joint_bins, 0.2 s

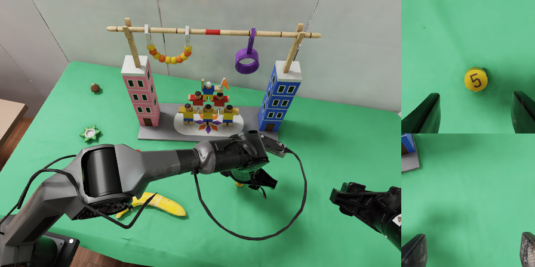R joints -6 43 -43 0 54 0, 215 -329 255, 62 -5 -78, -10 -99 -2, 67. L joints -59 137 -115 9 66 -48, 283 -117 63, 17 -4 -99, -26 -97 0, 50. Camera 10 -66 724, 49 11 -86, 21 -98 0

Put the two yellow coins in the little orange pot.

128 128 128 128 128 128 173 129 133 129 128 122 128 125
